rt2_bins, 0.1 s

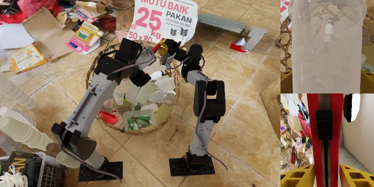R 522 -106 495, 53 84 14, 0 -16 99, 29. L 347 6 519, 58 -35 -74, -75 -58 -32, 76. Camera -144 14 1089, 54 -1 -84, -5 -100 -3

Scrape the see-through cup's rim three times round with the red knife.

0 122 125 118 134 135 121 184 129 129 128 129 128 128 55
